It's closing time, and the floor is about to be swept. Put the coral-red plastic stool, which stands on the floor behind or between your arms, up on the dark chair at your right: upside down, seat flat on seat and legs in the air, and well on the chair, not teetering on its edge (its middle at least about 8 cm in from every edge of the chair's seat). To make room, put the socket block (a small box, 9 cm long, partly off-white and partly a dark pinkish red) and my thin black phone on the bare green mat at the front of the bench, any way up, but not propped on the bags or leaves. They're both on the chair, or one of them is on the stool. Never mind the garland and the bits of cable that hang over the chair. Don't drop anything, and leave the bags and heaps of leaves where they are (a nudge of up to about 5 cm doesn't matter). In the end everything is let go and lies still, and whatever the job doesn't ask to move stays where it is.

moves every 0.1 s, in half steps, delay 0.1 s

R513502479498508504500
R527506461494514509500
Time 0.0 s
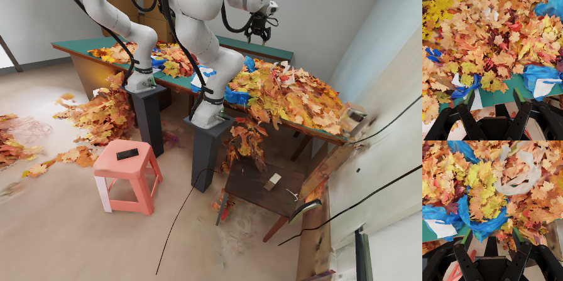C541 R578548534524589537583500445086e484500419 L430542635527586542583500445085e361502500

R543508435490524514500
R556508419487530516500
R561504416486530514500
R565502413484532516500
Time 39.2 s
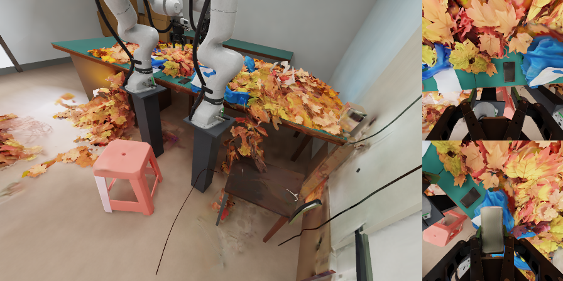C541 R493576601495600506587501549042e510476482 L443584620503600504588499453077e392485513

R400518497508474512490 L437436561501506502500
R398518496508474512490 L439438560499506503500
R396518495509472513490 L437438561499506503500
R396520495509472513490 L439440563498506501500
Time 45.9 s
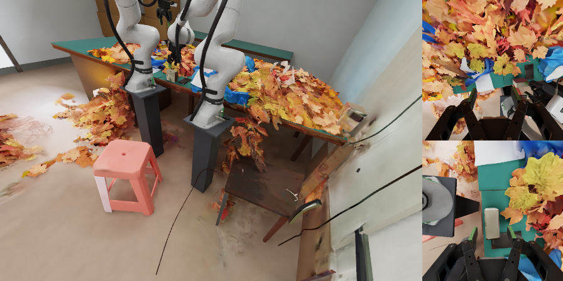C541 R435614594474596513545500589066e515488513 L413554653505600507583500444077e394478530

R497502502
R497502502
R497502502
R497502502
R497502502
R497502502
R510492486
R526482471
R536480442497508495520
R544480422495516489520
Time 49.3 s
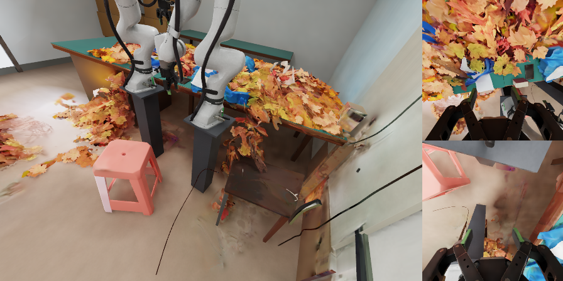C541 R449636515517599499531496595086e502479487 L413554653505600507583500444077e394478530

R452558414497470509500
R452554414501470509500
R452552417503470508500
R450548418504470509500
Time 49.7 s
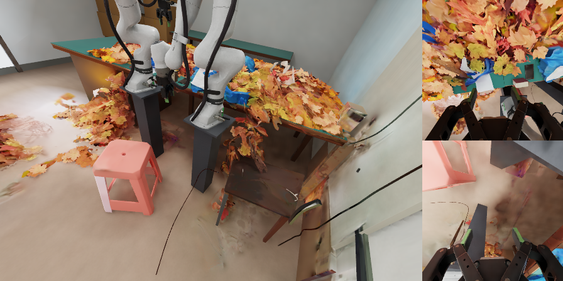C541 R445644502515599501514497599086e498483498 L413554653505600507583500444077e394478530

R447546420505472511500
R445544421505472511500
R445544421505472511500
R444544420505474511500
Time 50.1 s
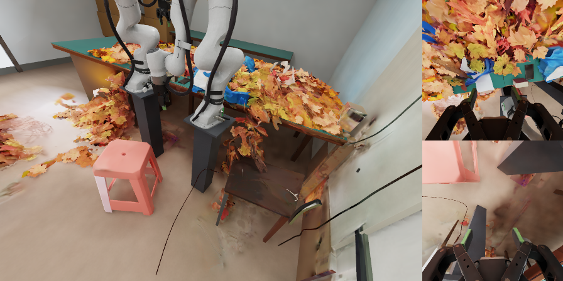C541 R441649490512599507497494600086e489487501 L413554653505600507583500444077e394478530

R443546418506474513500
R443546418505474511500
R445548419505472511500
R448550419507472510500
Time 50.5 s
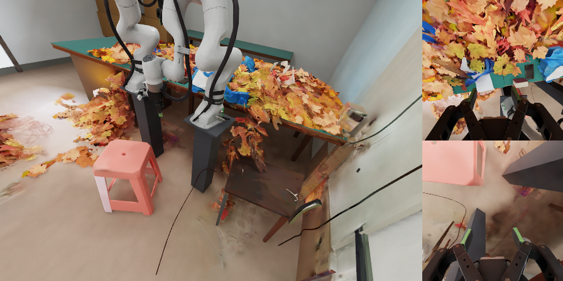C541 R435654477506599511483490598086e479492501 L413554653505600507583500444077e394478530

R449550421507474510500
R451552420508474512500
R450554418508472512500
R453554419509472511500
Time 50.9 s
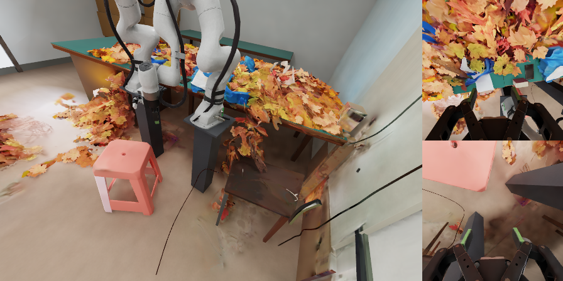C541 R430660465500599515468486594086e469499499 L413554653505600507583500444077e394478530

R456556416511472512500
R459558414512472514500
R463558412511472517500
R467560411512472518500
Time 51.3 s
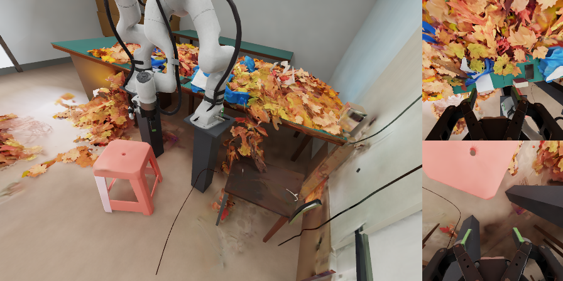C541 R425666453492598521455478587086e460506493 L413554653505600507583500444077e394478530

R471562411513472520500
R476558417512474518500
R482560416514474522500
R486562415517472525500
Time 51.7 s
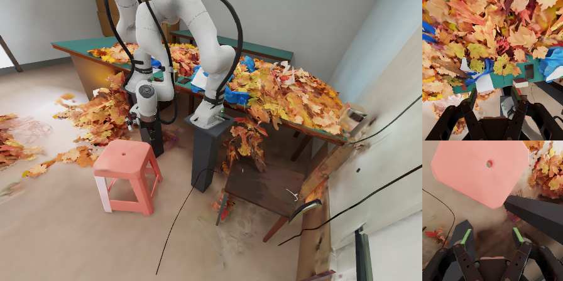C541 R424672441481594527445467577086e451513485 L413554653505600507583500444077e394478530

R491554426514476522500
R499558423517476525500
R504560423519474528500
R502552438514480524500
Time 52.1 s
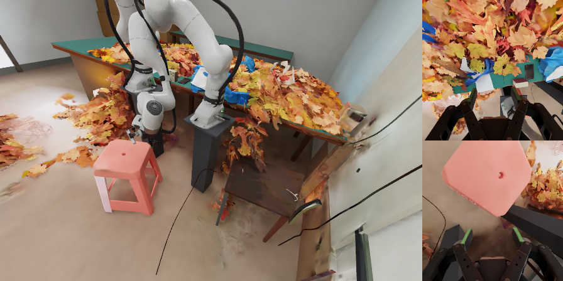C541 R425679429465587534439451562086e444522471 L413554653505600507583500444077e394478530

R511556435515480526500
R516556434518478531500
R524562428522474536500
R533566420524472539500
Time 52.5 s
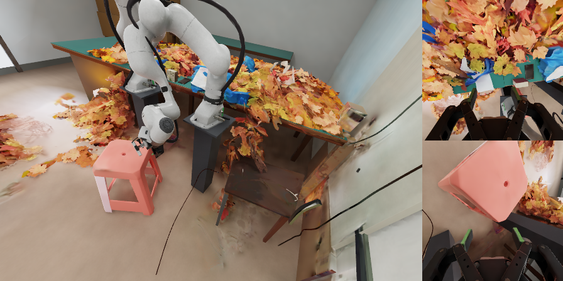C541 R428683423452579539440438551086e442531457 L413554653505600507583500444077e394478530

R537570415524470539500
R535572416523470542500
R525580433521470542500
R514586449521470542500
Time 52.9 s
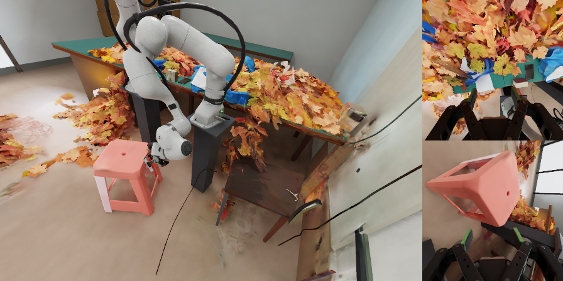C541 R434689412432561541447421531086e445545436 L413554653505600507583500444077e394478530

R492596481518470541500
R477602506516468542500e541660443
R476582511508476530500e523630480
R478578522502482525500
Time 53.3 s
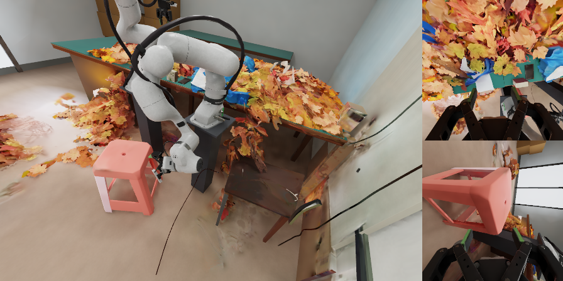C541 R433699411416542535460409513086e450561423 L413554653505600507583500444077e394478530

R477568523500484522500
R473560521499484520500
R478552514499484517500e514576507
R486546507498484516500e514570510
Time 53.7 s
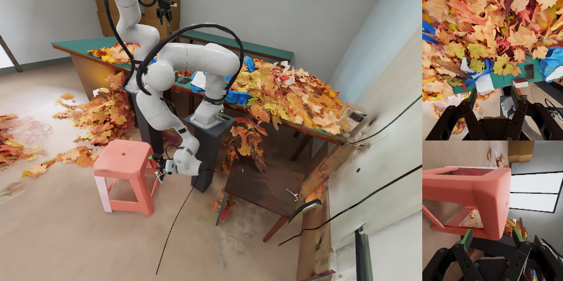C541 R429706416411533531468406508086e452573423 L413554653505600507583500444077e394478530

R493542504497486514500
R494540506498488511500
R494538506497488509500
R496534505497488509500e509548513
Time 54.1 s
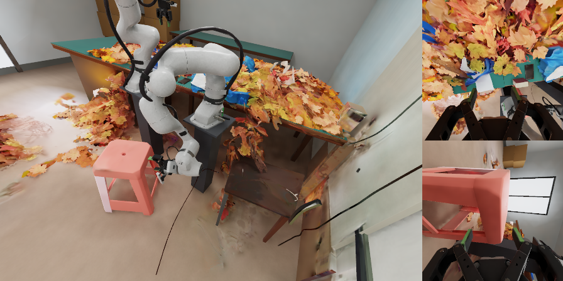C541 R427709418408528528472404506086e453579424 L413554653505600507583500444077e394478530

R497532502497488509500e509546513
R499532503497488507500
R502530503496492505500
R501526502497494502500
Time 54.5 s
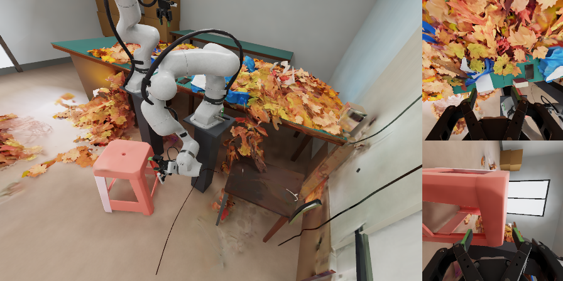C541 R426711419407524526476403504086e454582425 L413554653505600507583500444077e394478530

R503522498496494501500
R503520498496494501500
R505520497496494501500
R506520498496494501500
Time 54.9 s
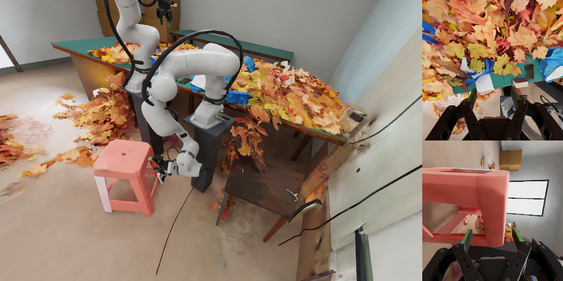C541 R425711418406524525476403504086e454584425 L413554653505600507583500444077e394478530

R506518501496494501500
R504512502
R501506502
hold
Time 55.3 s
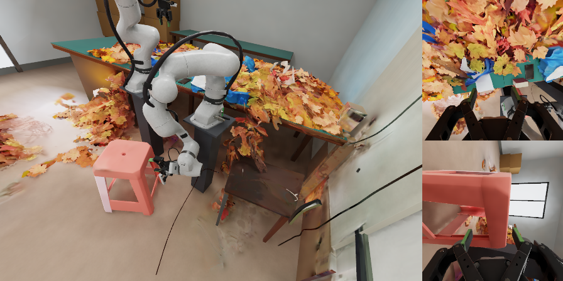C541 R426714419406524522476403505086e454585426 L413554653505600507583500444077e394478530

hold
hold
hold
hold
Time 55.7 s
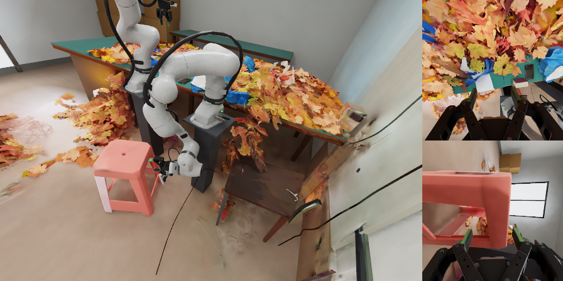C541 R426714419406524522477403506086e454586426 L413554653505600507583500444077e394478530

hold
R480498506
R460500512
R439500517
R428502519
R446504512
R451504509501500494500
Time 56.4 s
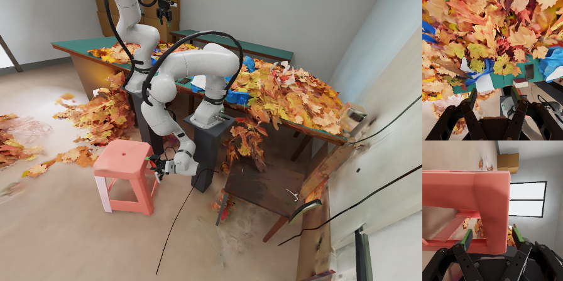C541 R417713422405522523479402506086e453585428 L413554653505600507583500444077e394478530

R460504505503500493500
R461504502503498493500e485486517
R465504502503498493500e487488516
R469506504503498493500
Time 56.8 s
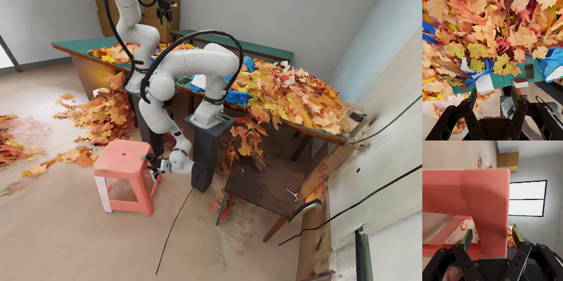C541 R412713423405522523479402507086e451584430 L413554653505600507583500444077e394478530

R473506503504500492500
R477506501504498492500
R477504498506498494500
R477504498504498495500
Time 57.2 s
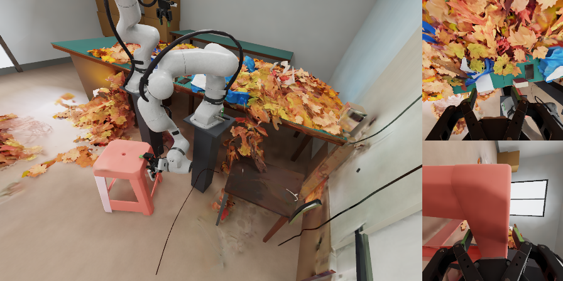C541 R409714424405522523479403507086e450583432 L413554653505600507583500444077e394478530

R477504498504498495500
R483504497503498493500
R488504496503498493500
R492504496503498493460
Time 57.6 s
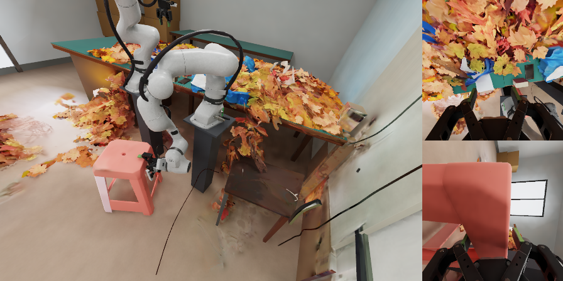C541 R406714424405522523479402507086e450583432 L413554653505600507583500444077e394478530

R495504496504498492460
R495504496504498492460
R495504496503498493460
R495504496503498493460
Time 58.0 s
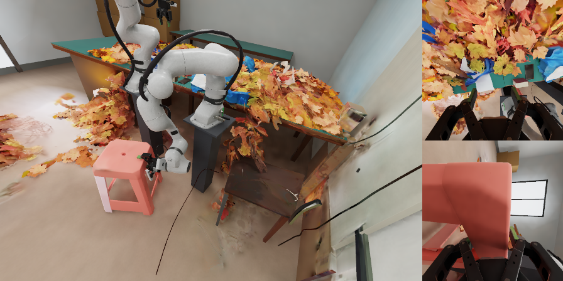C541 R406713424405522523479403507072e449583432 L413554653505600507583500444077e394478530

R497504495503498493460
R499504496503498493490
R502506496
R505508497
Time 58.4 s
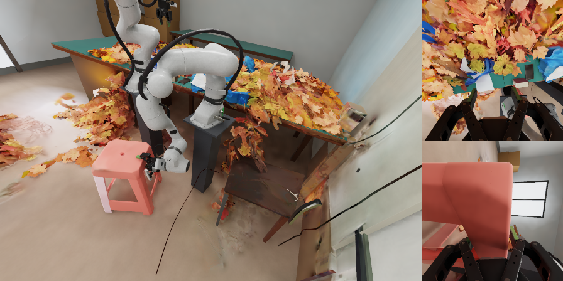C541 R405713424405523523478403506072e449582433 L413554653505600507583500444077e394478530

R508508497
R509508496
R509508496
R509508496
R509508496
R509508496
R507508496
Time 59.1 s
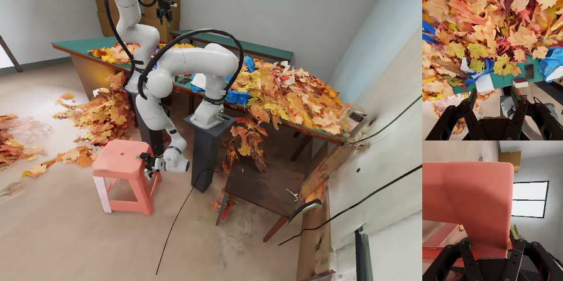C541 R405713424406524523477403505072e449581433 L413554653505600507583500444077e394478530

R507506496
R507506496
R505506497
R505506497
R505506497
R505506497
R505506497
R505506497
R505506497
R504480495499500503490
R502454496501500509490
R499416496503500515490
R498380497504500521490
R489348491503500522490
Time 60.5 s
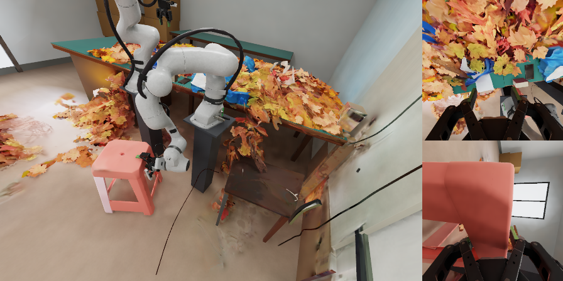C541 R405710423405524522476403503071e448577432 L413554653505600507583500444077e394478530

R481326489501500523460
R483352497499502520460
R472340490497502509460e475368519
R462328482494502499460e477334537
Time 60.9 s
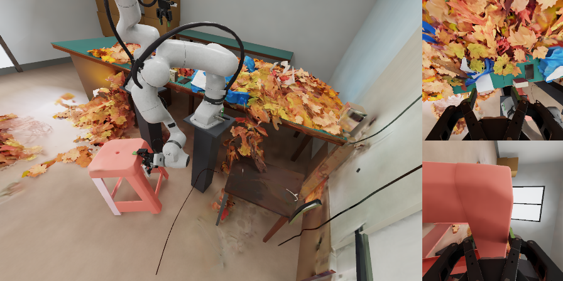C541 R404697419405523519476403502063e446565432 L413554653505600507583500444077e394478530

R460346491495504503460
R443328483493502497460
R452356496496502505490
R447342485494500499490
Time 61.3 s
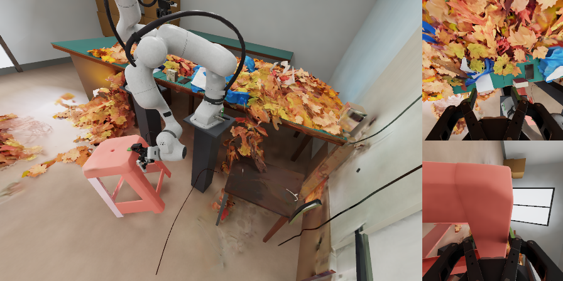C541 R400683414408536517464407503063e443545438 L413554653505600507583500444077e394478530

R440326475493500493490
R449348481494502499490
R441330480493502497490
R452362496496506505490
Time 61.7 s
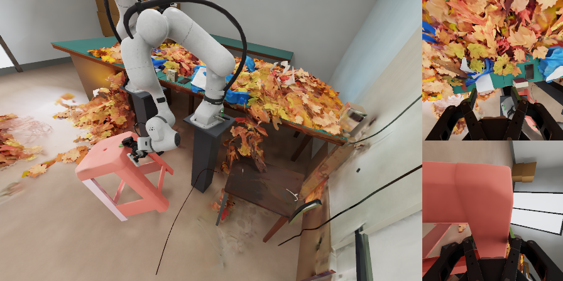C541 R396671408412547512453412504063e445529445 L413554653505600507583500444077e394478530

R453350483496506498490
R451334470494506492490
R456356477496508498490
R459338467495508496490
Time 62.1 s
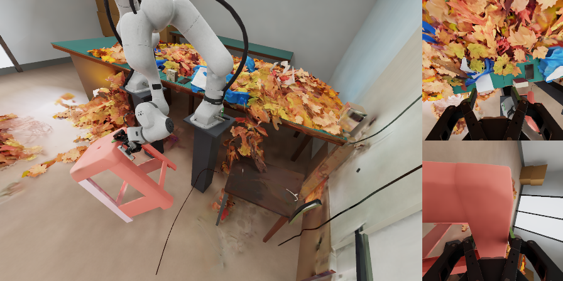C541 R394658402419559508441419503063e450515451 L413554653505600507583500444077e394478530

R464330461494510492490
R469360472496512498490
R478352460497512495490
R489348452496514491490
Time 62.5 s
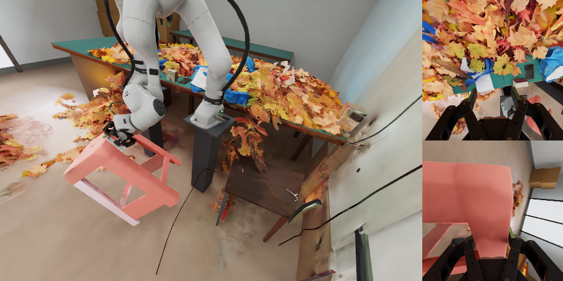C541 R394643394427568505432427503063e459502455 L413554653505600507583500444077e394478530

R510346436496516483490
R519340425496516483490
R527346422497518488490
R534358424497518488490
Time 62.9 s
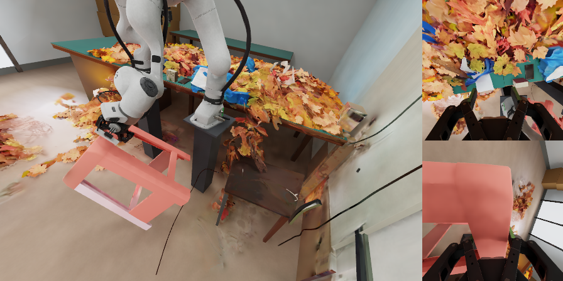C541 R402627381440580504420440505063e469493455 L413554653505600507583500444077e394478530

R541370432498520487490
R546380436499520484490
R542394448499520484490
R539406457501520483490
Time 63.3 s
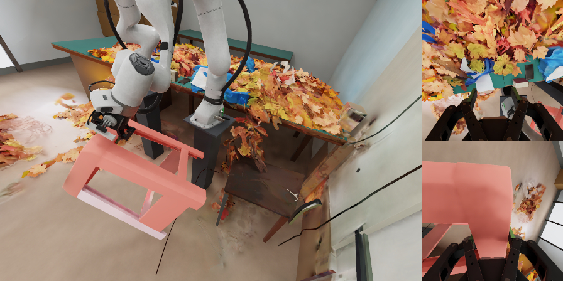C541 R415613367451587502413451507063e478486454 L413554653505600507583500444077e394478530

R535416467502520484490
R541426475502518482490
R548430478503518479490
R553434479504518478490
